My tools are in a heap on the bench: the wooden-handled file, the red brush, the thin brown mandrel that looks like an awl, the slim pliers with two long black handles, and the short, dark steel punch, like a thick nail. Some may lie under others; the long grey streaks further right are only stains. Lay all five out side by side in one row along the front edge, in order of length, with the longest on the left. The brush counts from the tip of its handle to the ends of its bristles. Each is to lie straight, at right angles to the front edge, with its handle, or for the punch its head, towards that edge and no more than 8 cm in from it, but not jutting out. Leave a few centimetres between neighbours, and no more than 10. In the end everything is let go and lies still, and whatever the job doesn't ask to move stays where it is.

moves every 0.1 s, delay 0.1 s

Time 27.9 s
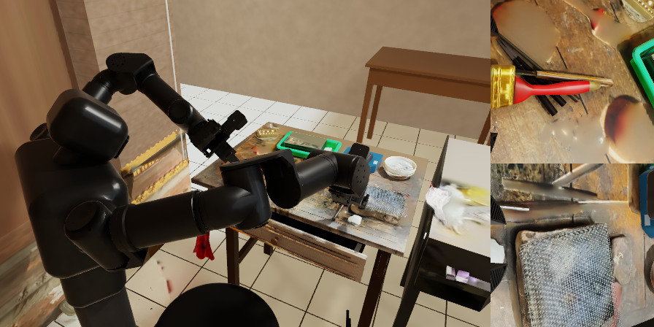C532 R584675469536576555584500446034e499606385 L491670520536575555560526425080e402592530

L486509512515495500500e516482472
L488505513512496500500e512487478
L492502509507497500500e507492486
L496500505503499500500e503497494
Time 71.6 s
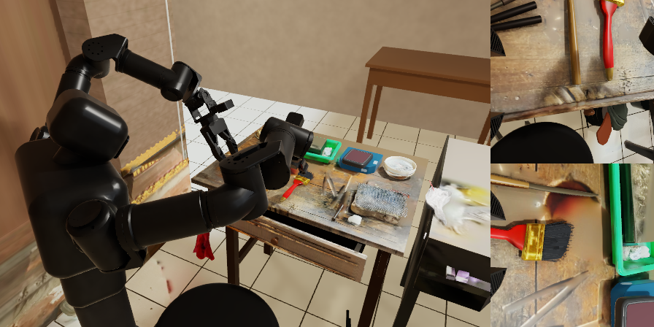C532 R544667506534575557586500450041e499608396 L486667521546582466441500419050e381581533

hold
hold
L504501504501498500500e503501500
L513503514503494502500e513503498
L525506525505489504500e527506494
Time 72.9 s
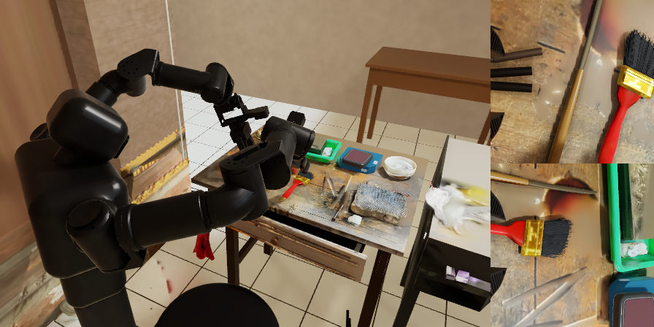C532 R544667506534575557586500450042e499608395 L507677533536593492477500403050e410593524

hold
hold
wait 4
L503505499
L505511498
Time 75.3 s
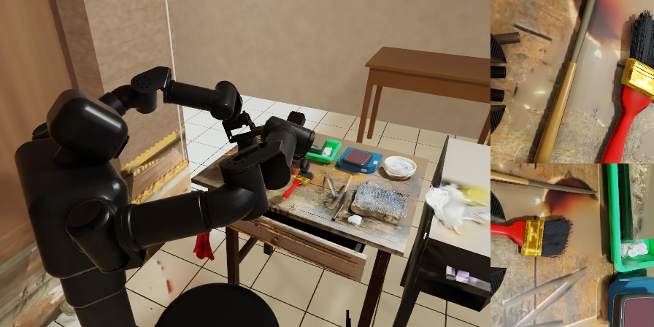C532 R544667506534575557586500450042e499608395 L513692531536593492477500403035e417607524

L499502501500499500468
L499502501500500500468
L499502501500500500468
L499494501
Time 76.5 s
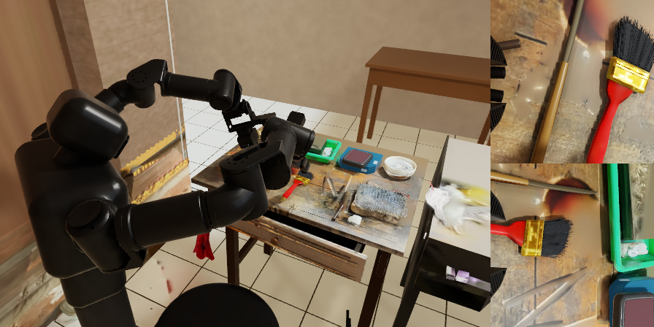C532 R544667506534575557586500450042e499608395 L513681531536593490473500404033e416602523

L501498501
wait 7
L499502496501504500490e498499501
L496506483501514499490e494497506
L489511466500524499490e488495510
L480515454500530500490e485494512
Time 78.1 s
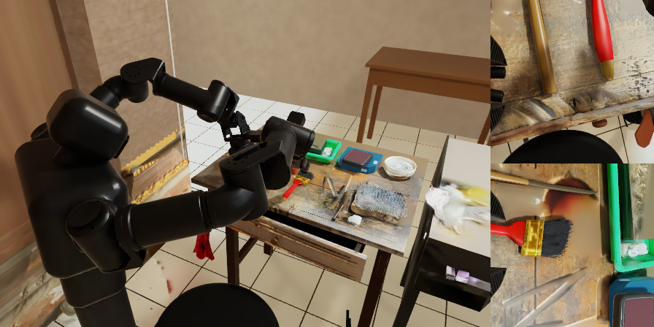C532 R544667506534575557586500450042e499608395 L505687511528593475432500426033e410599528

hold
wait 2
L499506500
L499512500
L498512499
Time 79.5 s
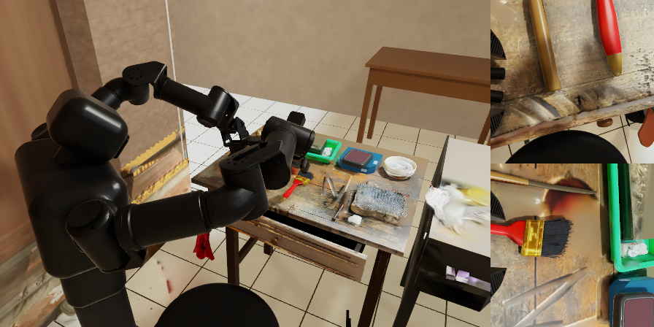C532 R544667506534575557586500450042e499608395 L505692511528592475432501427044e410601528

L499502500
L499492500
L499483500
L491472504498499499500
L482469508497498497500
L480475511496497496491e467493521
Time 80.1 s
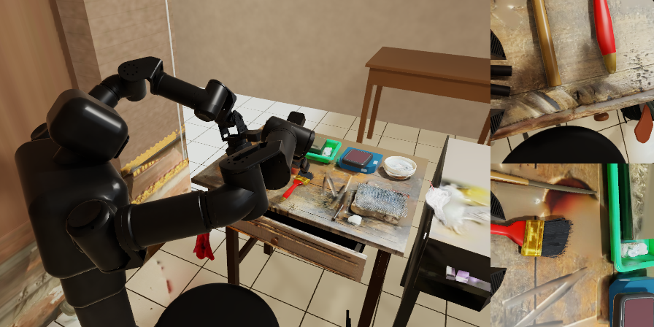C532 R544667506534575557586500450042e499608395 L502684512529592473432500426044e406598530

L483482508496497495491e469498520
L481485508496496495487
L478483508496497495491
L479482509496497495492
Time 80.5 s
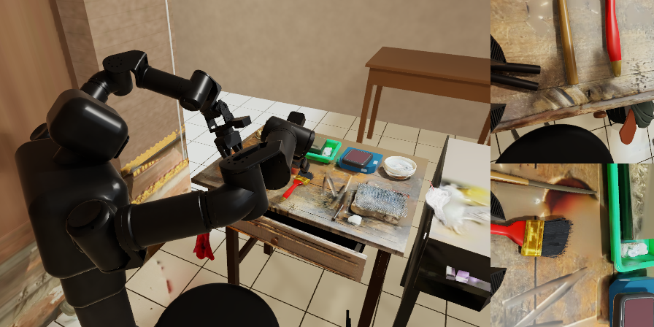C532 R544667506534575557586500450042e499608395 L494677517537588470436500423033e393596538

L481484508496497495495
L478482509496497495500
L475479512496496495500
L484487508497497497500
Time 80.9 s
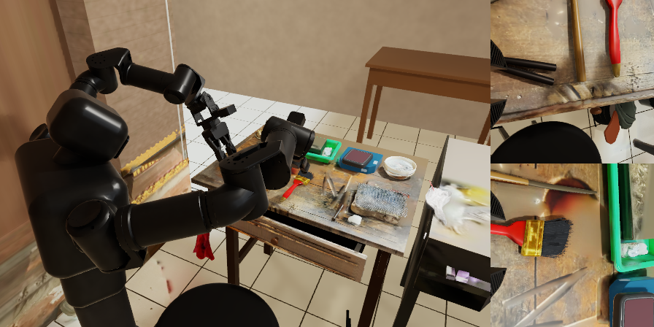C532 R544667506534575557586500450042e499608395 L485669521545583467440500420027e379596543

L495496502
L499501498
hold
hold
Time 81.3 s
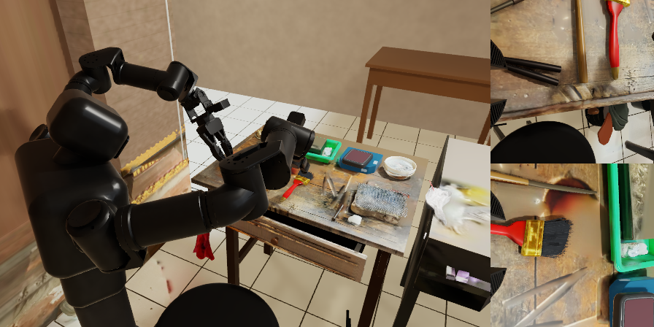C532 R544667506534575557586500450042e499608395 L483667522547582466442500419027e373597544

R500499501e500500500
R499499505502498500500e500500501
R499498511503495499500e499500502
R499498515504493499500e499499504
R497496520506492499500e499499506
R496496521506490498500e498499506
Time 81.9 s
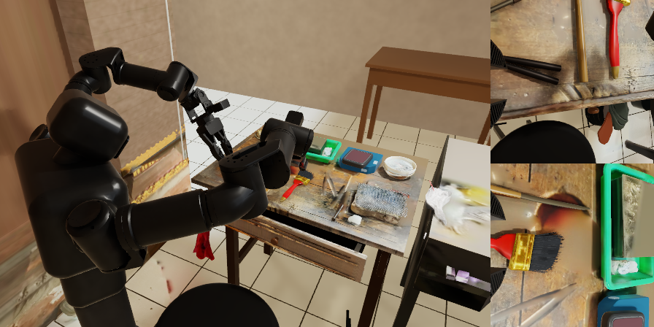C532 R542666511529571564591502458042e498608396 L483667522547582466442500419027e373597544

R492495522506487497500e498498507
R488494523506484497500e498498508
R484495522505482497500e497498509
R480496519504480496500e497499509
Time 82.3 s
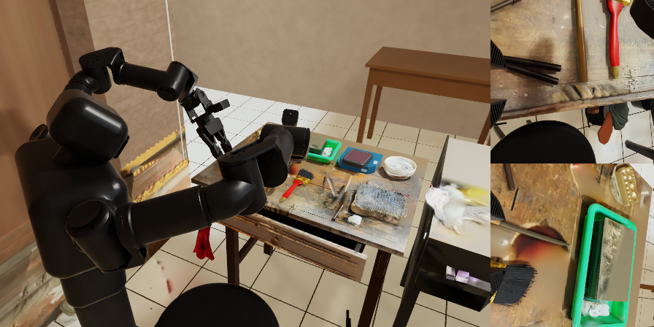C532 R537665521515565575598502479042e498608399 L483667522547582466442500419027e373597544

R476498514502478496500e497499509
R472501509501477496500e497498509
R470504504499476496500e497498509
R469509497497475496500e497498509
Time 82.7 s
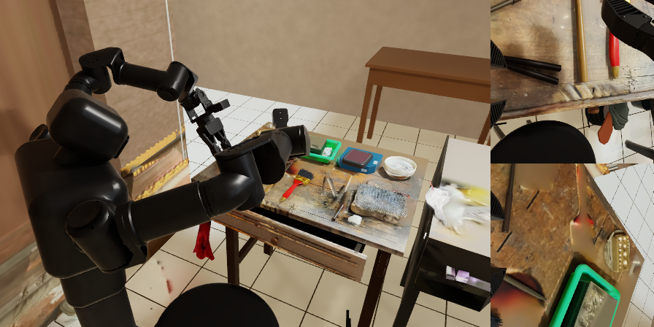C532 R524666527491562578599497513042e496607403 L483667522547582466442500419027e373597544

R469510492496476496500e497498508
R472512486494477496500e497498507
R475512482493478497500e497499507
R480512480492481497500e497499507
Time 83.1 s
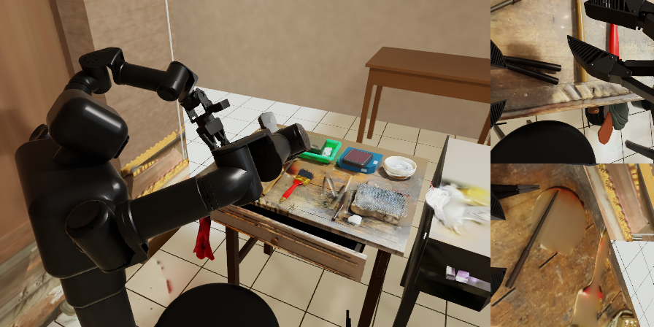C532 R510671522467569565587496548042e495607407 L483667522547582466442500419027e373597544

R484511480492484497500e498498505
R488508483494487498500e498498504
R493505486496490498500e499499503
R498503491497494498500e499499501
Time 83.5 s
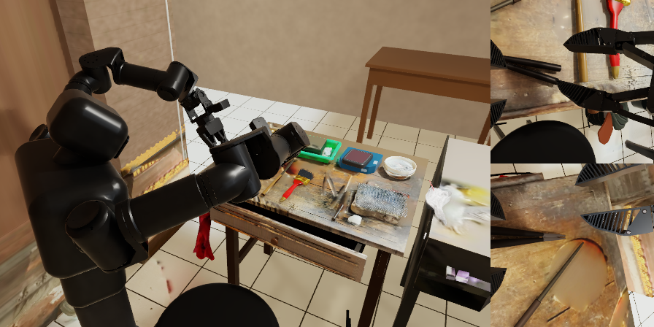C532 R503676514456576548574500567042e494607409 L483667522547582466442500419027e373597544

R500499498e499499501
R501498501
R502498501
R502498500
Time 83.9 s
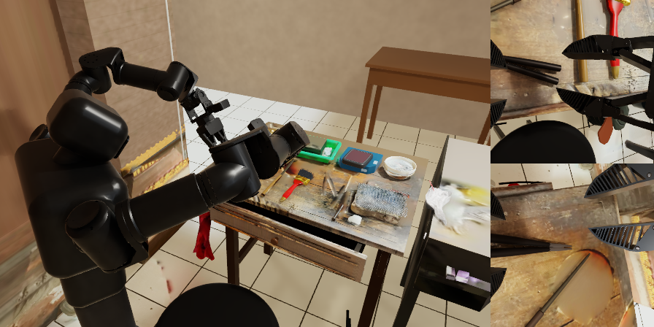C532 R502677513455577545571500570042e494607409 L483667522547582466442500419027e373597544

R501498500
R501498500
R501498500
R502498500
R502498501
R502498501
R501498500
hold
R501498500
R502498501
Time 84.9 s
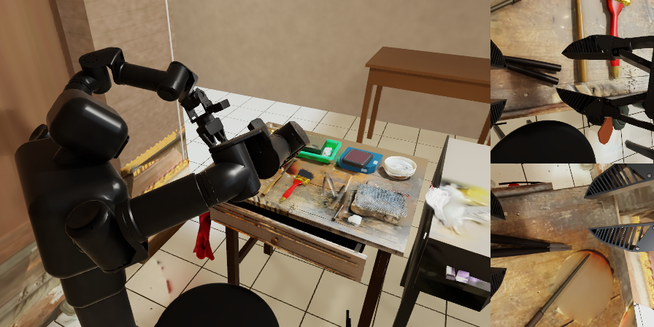C532 R502677513455577545571500570042e494607409 L483667522547582466442500419027e373597544

R502498501
R502498500
R501498500
R501498500
R502498501
R502498501
R502498500
R501498500
R501498500
R502498501
R502497501
R502498500
R502498500
R502498500
R499502504
R496507507501501500500
R493511508
R492512507
R491511508500501501500
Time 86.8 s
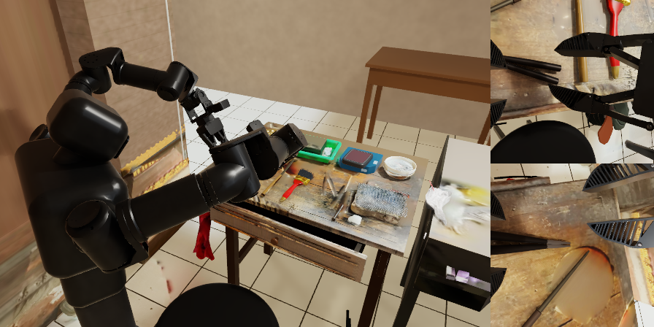C532 R501680515456577546572499570042e494608411 L483667522547582466442500419027e373597544

R492510508
R493510508
R492511508500501500500
R495507506
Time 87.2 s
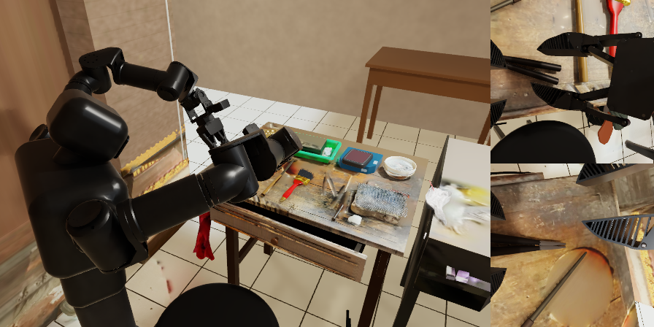C532 R498684518456577547573500569042e493611413 L483667522547582466442500419027e373597544

R495507504e501510501
R495510505e501513502
R496508504
R500508502
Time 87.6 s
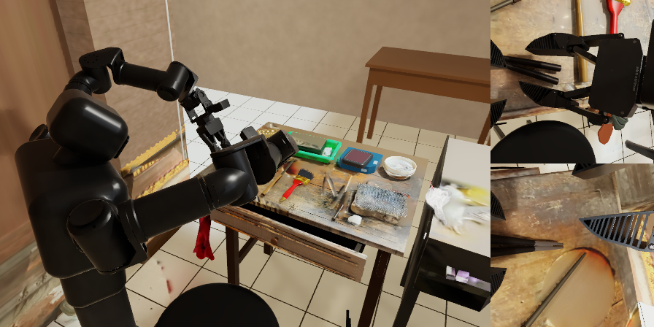C532 R496688520457577547573500568042e493614414 L483667522547582466442500419027e373597544

R500509502
R500509501
R501506501
R501504500
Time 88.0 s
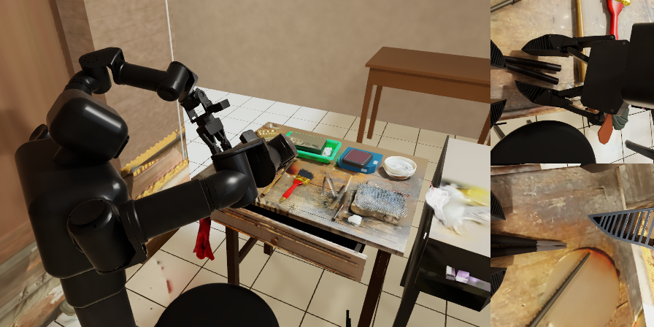C532 R495691520456577547573500568042e493616415 L483667522547582466442500419027e373597544

R501503500
R500502500500501500460
R501502500500501500460e502505498
R501502499499500500468e502505498
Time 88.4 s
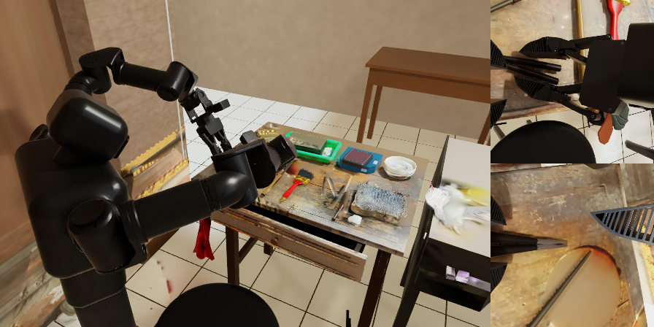C532 R496691520457577547573499568029e493616415 L483667522547582466442500419027e373597544

R500502499499500501475
R500502499500500500475
R500503499500500500475
R500495499
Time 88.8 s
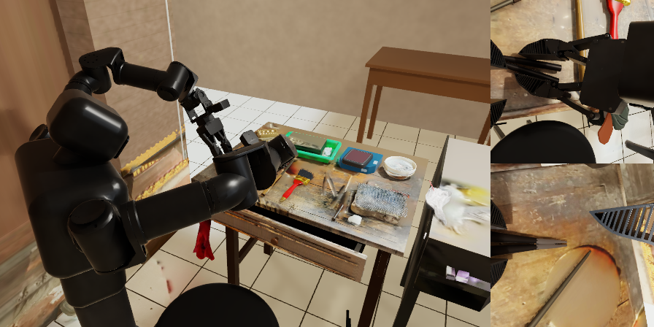C532 R496691521457577547573499568026e494617414 L483667522547582466442500419027e373597544

R500487499
R501473500500503500490
R502462501501506500490
R501472502501504499490
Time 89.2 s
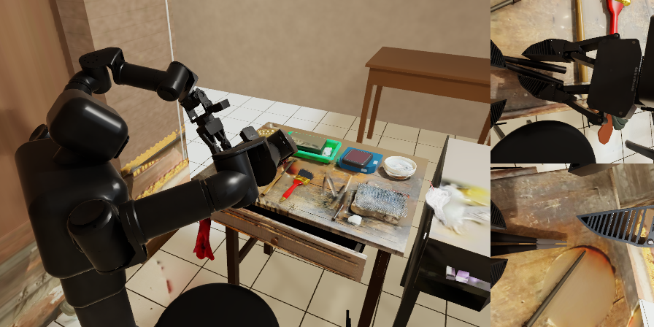C532 R496685520458577548575501566026e494614413 L483667522547582466442500419027e373597544

R500489501
hold
hold
hold
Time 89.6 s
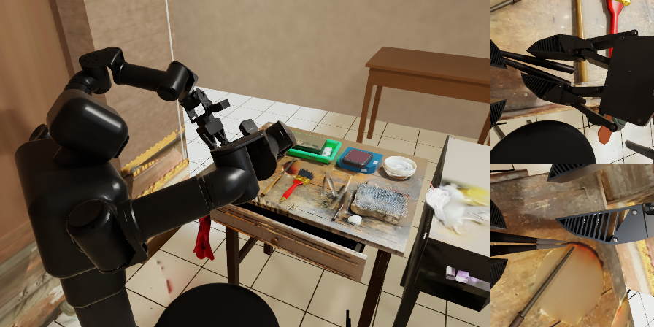C532 R496681520459577549577500564026e494610411 L483667522547582466442500419027e373597544

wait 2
R505499501501502501490e500500499
R518498502502509501490e502499496
R538498502503518501490e503498491
R554498499504525501490e505497487
R568500492503531501490e505496484
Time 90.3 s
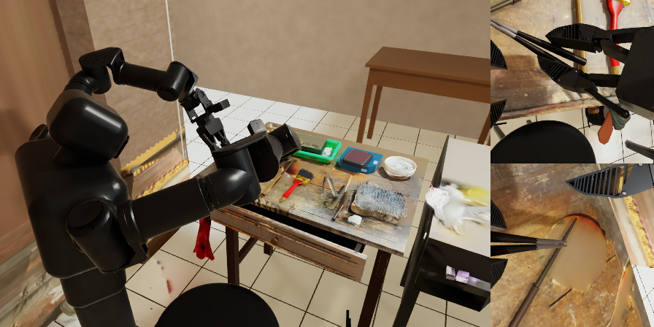C532 R506680521468574559587499549026e495610409 L483667522547582466442500419027e373597544

R579502481502535500490e506495481
R584504470501537500490e506495479
R582507458499537501490e505496479
R576509450497535501490e504496480
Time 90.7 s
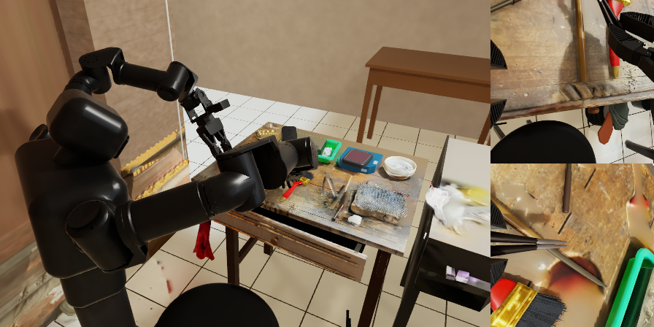C532 R538681512501572569600500499026e497608401 L483667522547582466442500419027e373597544

R565509447496531501490e503496482
R550509450496526501490e503497484
R536507459496520500490e502498487
R520504475498512500490e501499493
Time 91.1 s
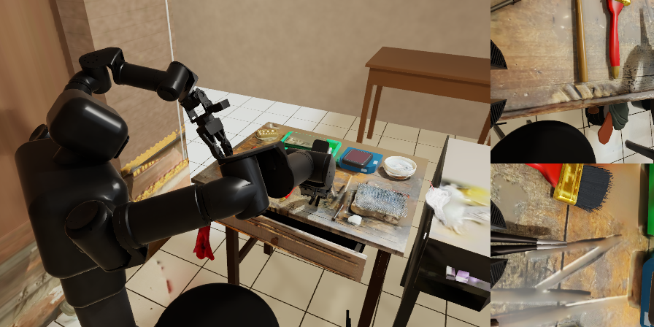C532 R562685492528576559590500457026e498607394 L483667522547582466442500419027e373597544

R506501492499504501490e500499498
hold
R501499502
hold
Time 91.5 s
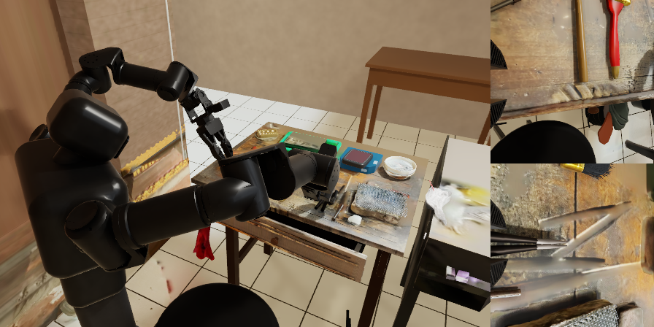C532 R566686487532577555587500450026e499606393 L483667522547582466442500419027e373597544

hold
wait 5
R500506500
R500512500
R499510500
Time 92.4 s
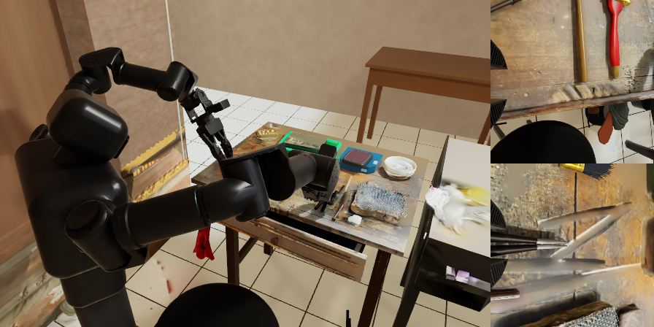C532 R566687488531577555587500451026e499607393 L483667522547582466442500419027e373597544

R500509499
R501509499
R500508499500500499515
R501504499500500499515
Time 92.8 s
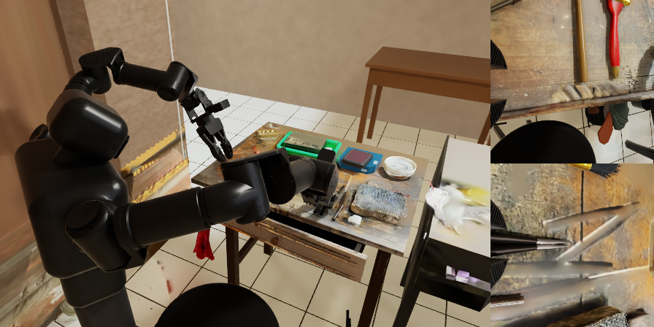C532 R565691488531577556587500451026e499609393 L483667522547582466442500419027e373597544

R500501499500500500513
R500501498500500500506
R500501498
R500501498
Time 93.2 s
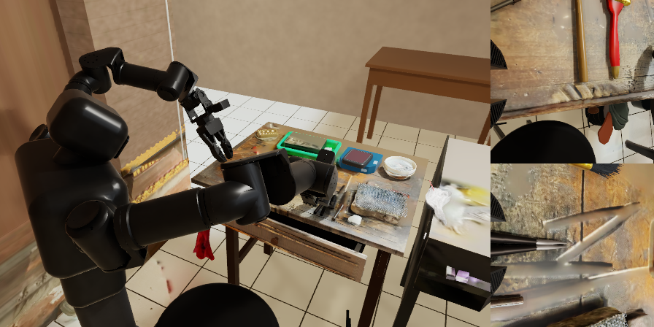C532 R565691488532577556587500451039e499609393 L483667522547582466442500419027e373597544

R501501498
R501501498
R500491499
R500482499
R504475496
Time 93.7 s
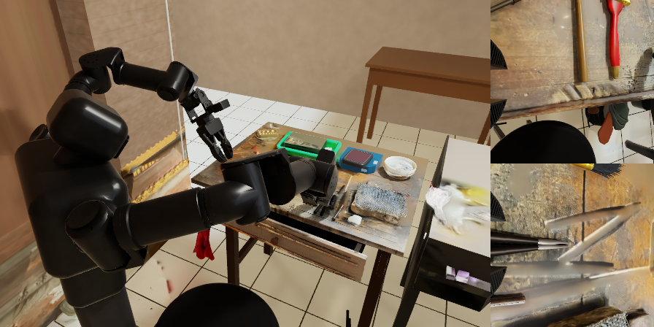C532 R565690488532577556587499451039e499609393 L483667522547582466442500419027e373597544

R507475492
R511480488500501500490
R513484486500501500490
R513487484500501500489
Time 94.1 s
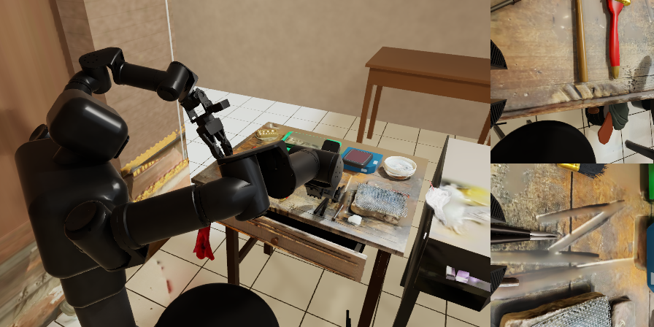C532 R568681485531577556587500451035e498604391 L483667522547582466442500419027e373597544

R513487484500501500494
R512487486
R511488487
R507493491
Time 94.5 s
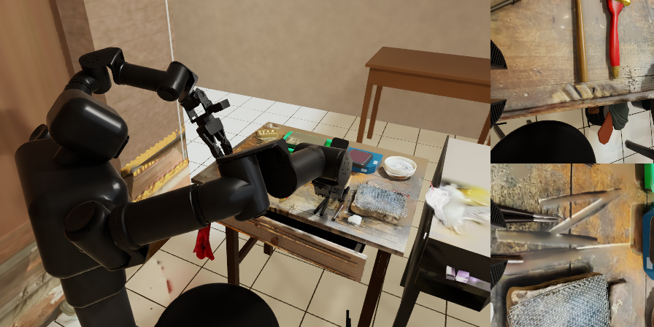C532 R572677479531577556587500451027e498603389 L483667522547582466442500419027e373597544

R504497496
R501499498
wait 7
L503501501500499499500e501500500
L511503503499495498500e504500499
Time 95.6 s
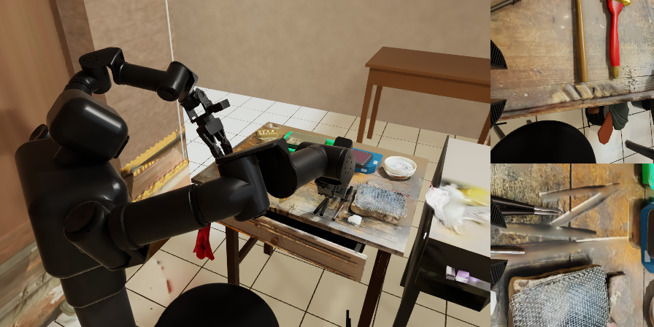C532 R573675478531577556587500451027e498602388 L483667522547582466442500419027e374597544

L521507507498489496500e508501499
L528510513497483495500e511503499
L529514520497479495500e513504499
L528515527497477495500e514504498
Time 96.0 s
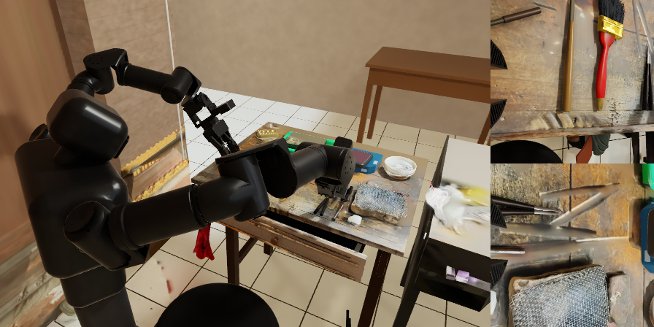C532 R573675478531577556587500451027e498602388 L492669526558577474458501409027e377597544

L524517532498476497500e514504498
L517516533499478499500e513504498
L511514527500482500500e510503498
L505510519500488500500e506502499
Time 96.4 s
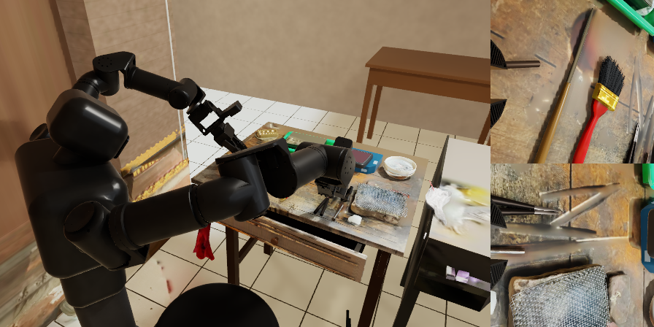C532 R573675478531577556587500451027e498602388 L502675538567574493490500401027e382598543

L501505508500496500500e502501500
L500502503
hold
hold
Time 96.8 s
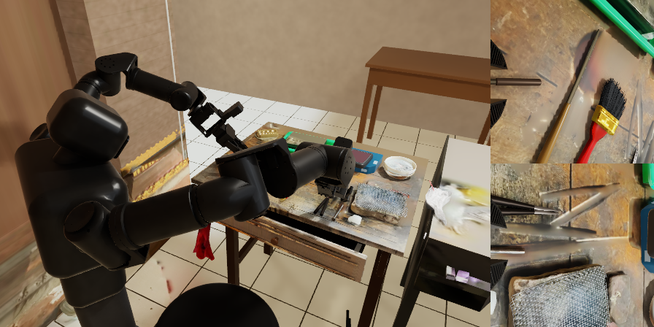C532 R573675478531577556587500451027e498602388 L502676541568574498497500400027e384599543

hold
L505505501
L509509500
L510511500
L510511500
L511510500
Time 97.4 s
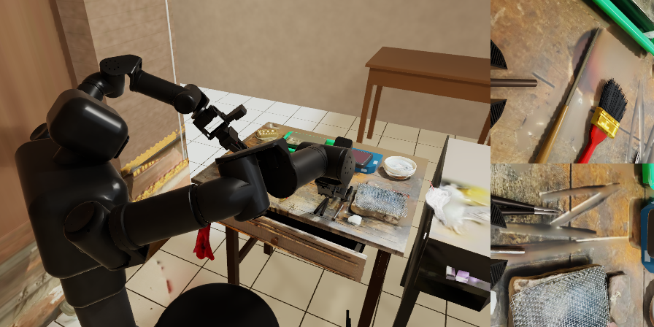C532 R573675478531577556587500451027e498602388 L506680541568574498497500400027e387600542

L511510500
L511510500
L510511500
L507507500
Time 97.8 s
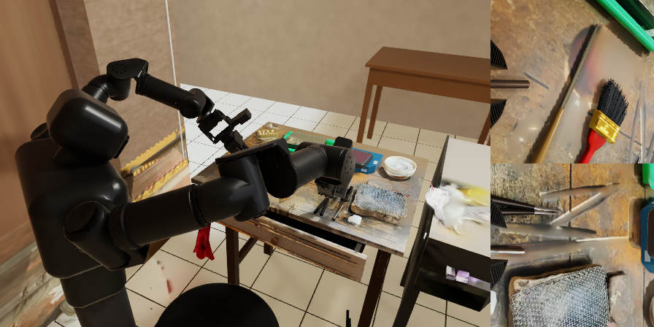C532 R573675478531577556587500451027e498602388 L510684541567574498497500400027e392602541

L506508500
L508510500
L505509499
L502509500
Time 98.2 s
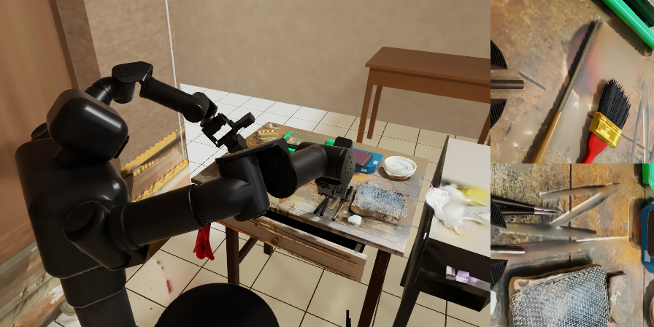C532 R573675478531577556587500451027e498602388 L513687541567574498497500400027e395605540

L500510501
L499510500
L499507500
L500504500
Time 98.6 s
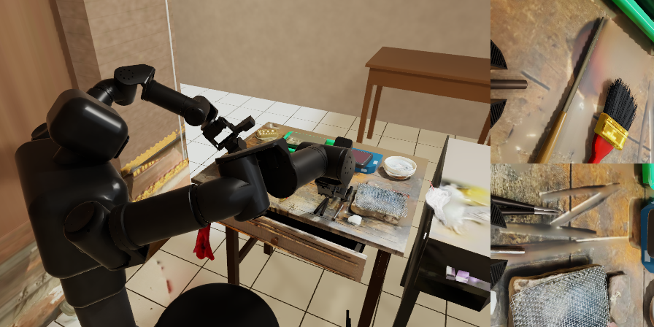C532 R573675478531577556587500451027e498602388 L513691541568574498497500400027e396606540

L500503500
L500502501500500500474
L499502501500500500474
L499503501500500500482
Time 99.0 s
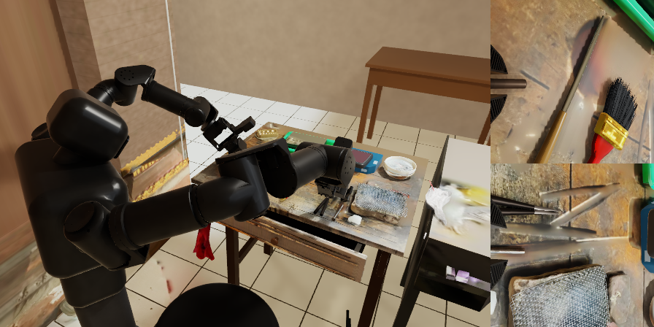C532 R573675478531577556587500451027e498602388 L514691541568573498496500400014e396607540

L498503501500500501491
L498503501500500501491
L498503501500500501491
L498495500
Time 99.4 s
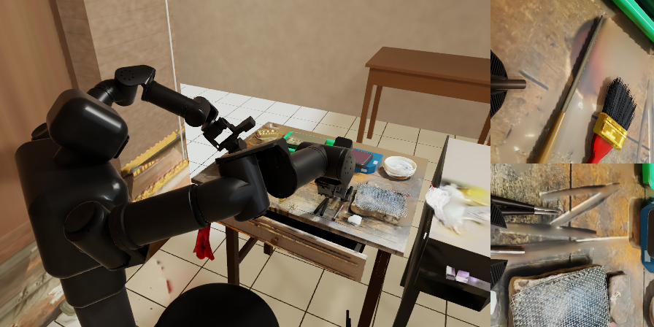C532 R573675478531577556587500451027e498602388 L514691541568573497496500400009e396607540

L498487500500501501491
L496478488500510500491
L494473476500517499491
L494481482501513499491
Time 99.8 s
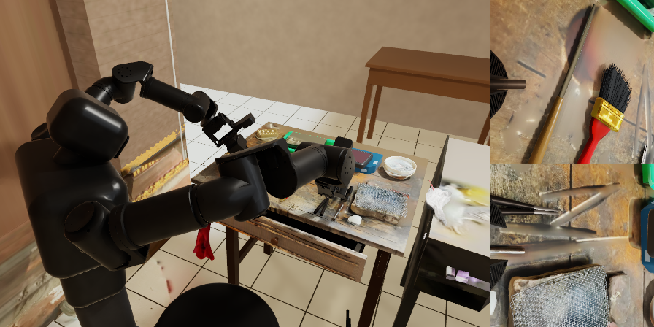C532 R573675478531577556587500451027e498602388 L512686537567574490486500401009e395604540

L497490491501508500491
L498497497500503500491
L500498501
hold
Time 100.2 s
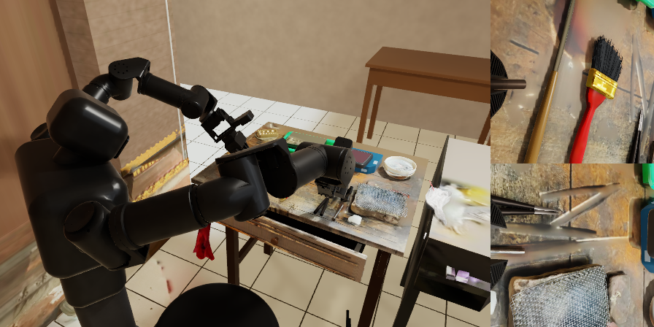C532 R573675478531577556587500451027e498602388 L511682534566574484476500403010e394601540

hold
hold
L498501495500508500491
L497503490500516500491
L497505491500518500491
